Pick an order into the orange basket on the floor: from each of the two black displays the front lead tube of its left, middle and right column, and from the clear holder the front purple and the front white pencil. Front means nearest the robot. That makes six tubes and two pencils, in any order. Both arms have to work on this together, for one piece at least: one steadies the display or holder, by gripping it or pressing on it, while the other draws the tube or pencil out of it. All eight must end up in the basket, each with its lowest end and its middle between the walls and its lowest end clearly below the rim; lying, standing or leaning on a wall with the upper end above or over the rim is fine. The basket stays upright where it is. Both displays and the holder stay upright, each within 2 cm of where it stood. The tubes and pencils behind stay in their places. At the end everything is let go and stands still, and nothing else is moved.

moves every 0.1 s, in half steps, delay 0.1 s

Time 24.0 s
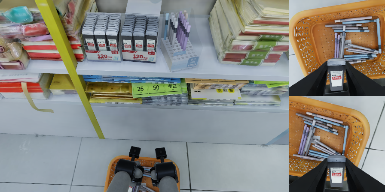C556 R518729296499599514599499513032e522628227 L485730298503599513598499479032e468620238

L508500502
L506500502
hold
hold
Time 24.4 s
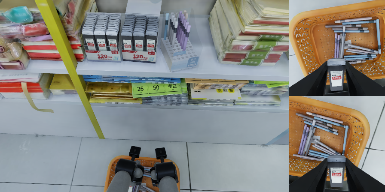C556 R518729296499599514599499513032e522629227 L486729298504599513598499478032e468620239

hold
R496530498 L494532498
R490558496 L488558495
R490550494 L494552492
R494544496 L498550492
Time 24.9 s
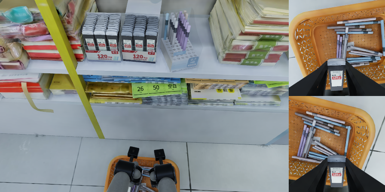C556 R517735296498599514599500513032e522631228 L483734299504599514598500478032e468623239

R498550502 L504558496
R500560502 L502566496
R498556502 L502564494
R504546504e501568488 L506554498
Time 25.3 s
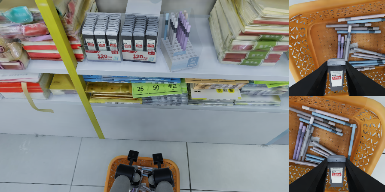C556 R516744295498599513599500513032e521639228 L483743298504599514598499478032e469631239

R504534504e502552490 L502538502
R502528506506500500500 L496526506504498502500e506524498
R500524508510500502500 L483520517510498504500e514522489
R501516514510500502500 L487516517510498502500e517514487
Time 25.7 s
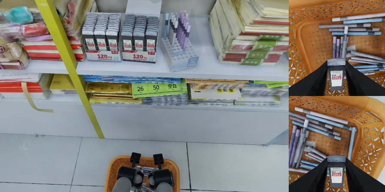C556 R517749297499599516599499513032e521647226 L485749299505599516598499478032e468637240

R501512514508500500500 L508518502506500496500
R498514508508500500500 L516512509508500496500
R503512512510500500500 L505512514508500498500
R503512512510500500500 L501514512508500498500
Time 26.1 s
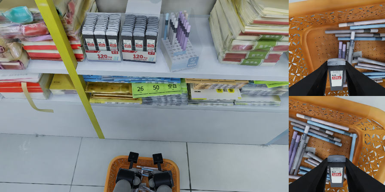C556 R516751300498597523599499514032e521649226 L483751301505598521598500479032e469639238

R504514504 L500512504
R502508500500502500514 L498508498502498500514
R502504498498502500514 L500506496500498500514
R502498504500502500509 L498506496498500502510
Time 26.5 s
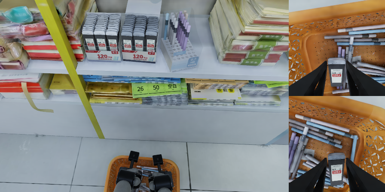C556 R516753299497597525599499514040e521650225 L484752303506597525598499478040e469641238

R500498504 L498506496
L496504496
L498504496
L496502498
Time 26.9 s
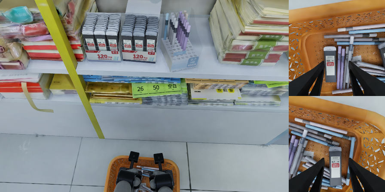C556 R517752301497596526599499513045e521651225 L484753303506597525598499478045e469641238

hold
hold
hold
hold
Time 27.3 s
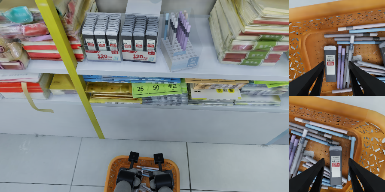C556 R517752301497597526599499513045e521651225 L484753303506597524598499478045e469641238

hold
hold
hold
hold
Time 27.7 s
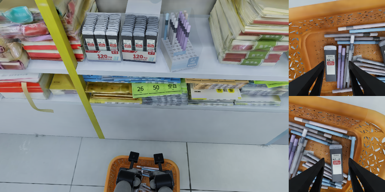C556 R517752300497597526599499513045e521651225 L484753303506597524598499478045e469641238

hold
hold
R501462528506500500500 L501462528516500497500
R503422556508500500500 L505422558532500493500
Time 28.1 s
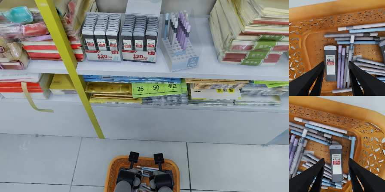C556 R517751301498597526599499513045e522650225 L483752304505597526598501478045e470642236

R499408576508500502500 L517404569528498489500e519550425
R498410588508498504500 L515414561512498491500e502504494
R497400574520498505500 L501410556514502493500
R497390558530500507500 L487388557526502493500
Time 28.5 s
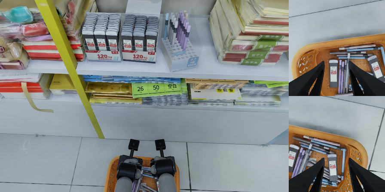C556 R519733315498595532599497513045e522650226 L485734317508592539598500479045e473649225

R500400534530500507500 L488394539528502493500
R507422516524500507500 L485418515522500493500
R507412524528500507500 L487416517522500493500
R501400532530498507500 L489402527526502493500
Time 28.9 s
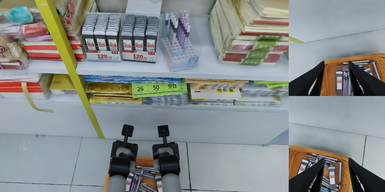C556 R519710324495585553599498512045e524654219 L481711327511582557598500480045e471653219

R501396532530498505500 L493396530526502493500
R503396530530498505500 L489396529526502493500
R501398524530498507500 L491398524524502493500
R501396524530498507500 L491398522524502495500
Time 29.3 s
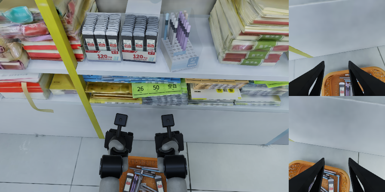C556 R520687331493571570599498512045e525655216 L478688334514569571598500480045e469655216

R501394524528498505500 L491396520526502495500e480506503
R501392522528498505500 L491392520526502493500e478504507
R497388522528498505500 L487388521524500495500
R495386520528500505500 L487384523524500497500
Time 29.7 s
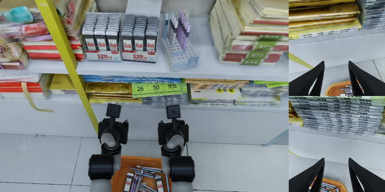C556 R521666335491555583599498511045e526656215 L476667337518555582598499480045e466655217

R489384519528500505500 L491384518524500495500
R487380517526502503500e499490524 L493386514524500495500
R485380515524506503500e495486530 L497384512522500495500
R483378513522506501500 L496382510520500495500
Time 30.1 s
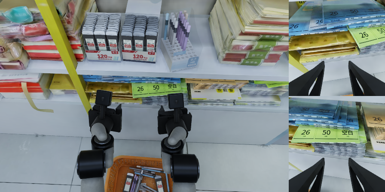C556 R519643338491539592599498510045e525654218 L472645341516541590598500482045e466653220

R478382509520506503500 L496378510520498495500
R478382507520508503500 L498378508520498497500
R476382511520508501500 L494380508520498497500
R477384515518508501500 L490378510520496497500
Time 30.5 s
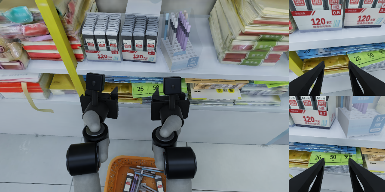C556 R514620340495526596600499506045e521649225 L472621343516529594599500483045e466649227

R472392539518510501500 L489386533520494497500
R465406560516512501500 L486394553520492497500
R467436562512510501500 L489428561514492499500
R476454549510508502500e453458530 L492452550510494500500e504464538
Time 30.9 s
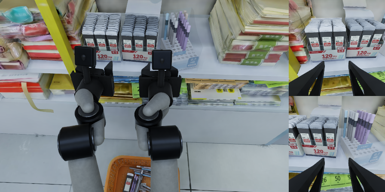C556 R507600348501515599600499500045e514641235 L470601350513517598599499487045e469642237

R490474541506508500500e463468520 L494470540506496500500e497474528
R489484533502506500500 L495476532506498500500
R491488526502504500500 L499478526
R493480522506504502500 L499482522504498500500
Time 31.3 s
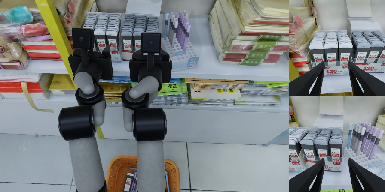C556 R503595355505512599600499495045e508634239 L468595358510514599600500490045e470636242

R499490514 L501484512
R501498512 L500488510
R501496514 L499492512504500500500
R501492514502504500500 L501490514e490494508
